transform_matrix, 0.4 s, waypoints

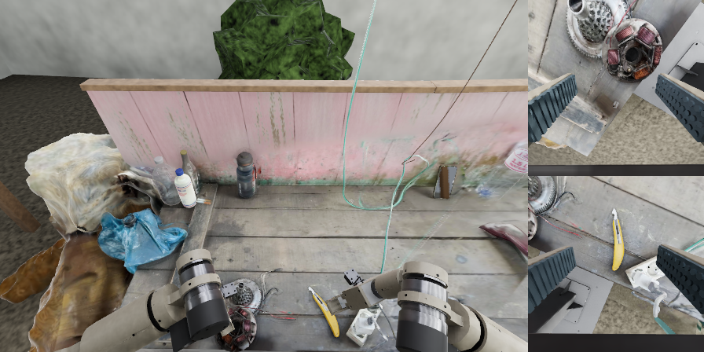R 398 -203 169, 28 13 -95, 40 -92 0, 76. L 385 112 127, 13 -1 -99, -86 -50 -11, 76. Base. Camera 124 0 827, 75 0 -66, 0 -100 0
right matrix: 0.870 0.402 0.284 0.398 0.381 -0.916 0.128 -0.203 0.312 -0.003 -0.950 0.169; gripper: 0.076
left matrix: 0.490 -0.862 0.129 0.385 -0.868 -0.496 -0.014 0.112 0.076 -0.105 -0.991 0.127; gripper: 0.076
base: 0.000 0.000 0.000

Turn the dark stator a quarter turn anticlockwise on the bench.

right matrix: 0.867 0.409 0.284 0.401 0.387 -0.913 0.132 -0.201 0.313 -0.005 -0.950 0.159; gripper: 0.048
left matrix: 0.490 -0.862 0.129 0.386 -0.868 -0.496 -0.014 0.110 0.076 -0.105 -0.991 0.123; gripper: 0.046
